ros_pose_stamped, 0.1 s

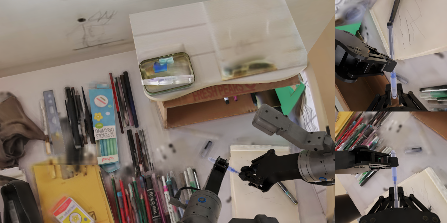R 303 -90 72, 9 65 -76, 80 -50 -33, 7. L 325 -42 69, 63 -33 -71, -60 38 -71, 11. Camera 150 80 905, 34 -3 -94, -8 -100 0
right_pose: {position: {x: 0.3026, y: -0.0904, z: 0.0716}, orientation: {x: -0.842, y: -0.410, z: -0.195, w: 0.290}}
right_gripper: {position: 0.0067}
left_pose: {position: {x: 0.3248, y: -0.0419, z: 0.0689}, orientation: {x: -0.454, y: 0.804, z: -0.322, w: 0.208}}
left_gripper: {position: 0.0112}

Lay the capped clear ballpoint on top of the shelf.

right_pose: {position: {x: 0.3030, y: -0.0903, z: 0.0719}, orientation: {x: -0.842, y: -0.411, z: -0.196, w: 0.290}}
right_gripper: {position: 0.0000}
left_pose: {position: {x: 0.3235, y: -0.0438, z: 0.0698}, orientation: {x: -0.454, y: 0.804, z: -0.322, w: 0.208}}
left_gripper: {position: 0.0214}
